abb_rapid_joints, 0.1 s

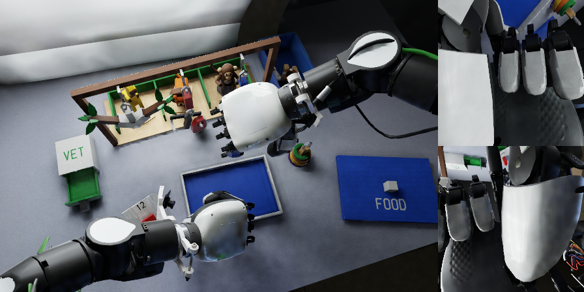R joints -18 -70 80 -105 54 13, 409 -76 113, -26 4 -97, -14 -99 -1, 42, tips 22 108 81, 26 43 89, 23 74 8, 41 72 -2, 58 70 -13. L joints 42 -70 52 78 -21 45, 322 22 28, 0 1 -100, -5 -100 -1, 6, tips 34 -87 67, 35 -59 73, 15 -76 6, 30 -74 -6, 46 -72 -18. Camera 225 27 636, 36 -7 -93, -20 -98 0
T_ROB_R: MoveAbsJ [-18.4,-69.9,80.3,-104.5,54.3,12.7], vmax, fine, tool0;
T_ROB_R: g_MoveTo 41.8;
T_ROB_R: Set_thumb [21.7,107.7,81.0];
T_ROB_R: Set_index [25.6,43.1,88.8];
T_ROB_R: Set_middle [23.2,74.4,8.0];
T_ROB_R: Set_ring [40.5,72.0,-2.3];
T_ROB_R: Set_little [57.7,69.6,-13.1];
T_ROB_L: MoveAbsJ [42.1,-69.6,52.4,78.5,-21.4,44.7], vmax, fine, tool0;
T_ROB_L: g_MoveTo 6.3;
T_ROB_L: Set_thumb [34.5,-87.4,66.6];
T_ROB_L: Set_index [35.4,-58.8,73.2];
T_ROB_L: Set_middle [14.9,-75.9,5.7];
T_ROB_L: Set_ring [30.1,-74.2,-5.5];
T_ROB_L: Set_little [45.6,-72.4,-17.9];

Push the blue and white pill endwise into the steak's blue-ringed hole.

T_ROB_R: g_MoveTo 40.5;
T_ROB_R: Set_thumb [21.7,107.9,81.0];
T_ROB_R: Set_index [25.6,43.0,88.8];
T_ROB_L: MoveAbsJ [42.7,-70.3,53.2,77.5,-21.5,45.7], vmax, fine, tool0;
T_ROB_L: g_MoveTo 0.0;
T_ROB_L: Set_thumb [34.5,-87.6,66.7];
T_ROB_L: Set_index [35.4,-58.6,73.3];
T_ROB_L: Set_ring [30.1,-74.2,-5.6];
